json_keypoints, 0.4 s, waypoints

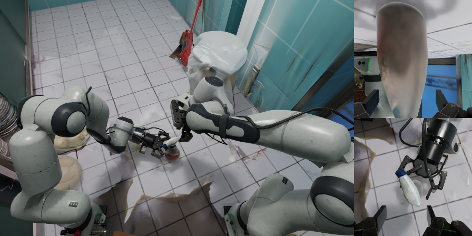R 332 -64 281, -8 31 -95, 99 16 -3, 67. L 332 -33 115, -25 -95 -20, 97 -26 0, 88. Camera -122 -31 1108, 55 -2 -83, 0 -100 2
{"right": {"points": [341.3, -102.0, 394.5, 288.9, -71.0, 282.4, 374.4, -57.6, 279.6]}, "left": {"points": [362.7, 80.4, 139.3, 384.1, -47.2, 115.3, 280.1, -19.0, 114.9]}}

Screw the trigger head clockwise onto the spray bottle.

{"right": {"points": [345.3, -74.6, 393.9, 302.2, -72.7, 274.0, 376.1, -29.8, 278.7]}, "left": {"points": [361.5, 80.3, 139.6, 383.3, -47.1, 115.1, 279.2, -19.3, 115.1]}}
